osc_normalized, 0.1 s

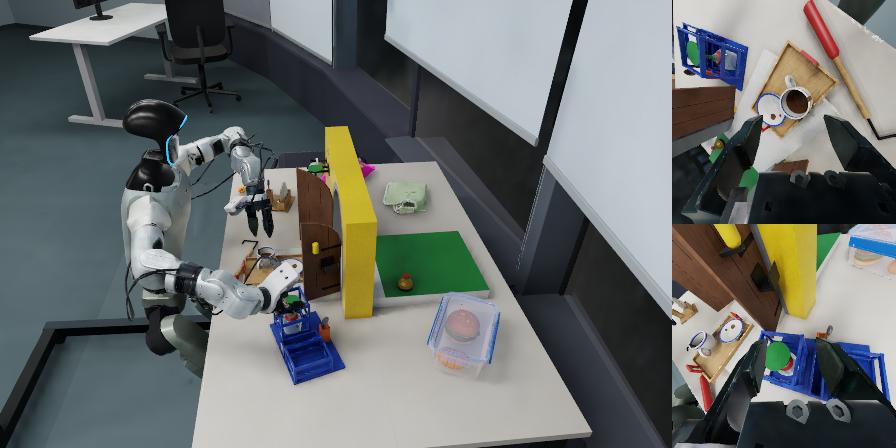R 338 -282 146, 63 59 -50, 52 -80 -30, 49. L 250 -15 134, 10 -45 -89, -57 70 -42, 67. Camera 367 -1108 909, 6 82 -57, 100 -8 0

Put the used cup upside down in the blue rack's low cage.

[-0.040, 0.045, 0.023, 0.097, -0.039, 0.028, -0.19, 0.002, 0.008, -0.009, -0.029, 0.063, 0.086, -0.63]
